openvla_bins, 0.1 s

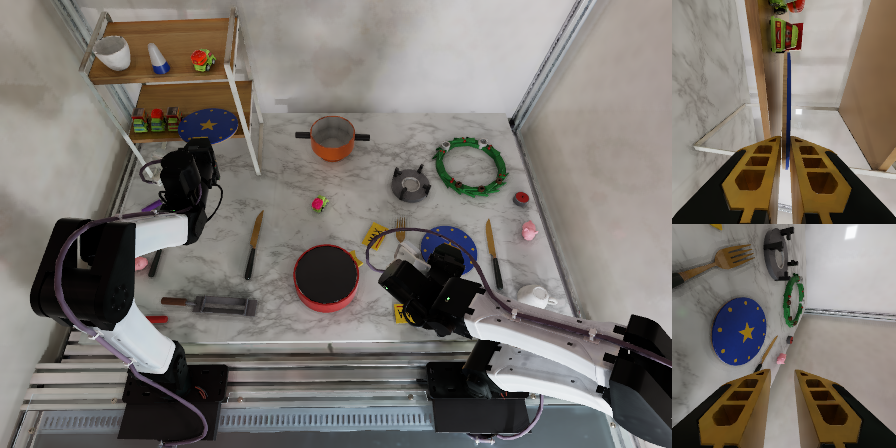R 232 66 792, 39 -48 78, 20 -79 -59, 21. L -301 -184 862, -8 -77 63, 1 -63 -78, 6. Camera 850, 1 -50 -86

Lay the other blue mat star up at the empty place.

128 128 128 128 128 128 59 128 129 124 130 128 128 0
